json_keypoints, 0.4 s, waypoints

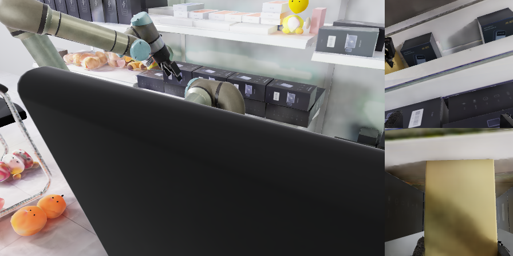R 552 -88 232, 96 -13 -23, 14 99 1, 58. L 449 168 585, 47 -17 -87, 35 94 0, 87. Camera -645 -671 1012, 74 50 -45, 56 -83 0
{"right": {"points": [436.7, -72.6, 259.7, 547.1, -127.0, 232.1, 557.7, -49.7, 232.5]}, "left": {"points": [392.8, 188.6, 688.4, 467.7, 218.1, 584.6, 430.6, 117.8, 584.4]}}

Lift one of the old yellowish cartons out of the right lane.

{"right": {"points": [408.9, -72.4, 277.1, 519.5, -126.5, 249.5, 530.0, -49.6, 250.0]}, "left": {"points": [392.7, 188.6, 688.3, 467.8, 218.4, 584.5, 430.5, 117.5, 584.3]}}
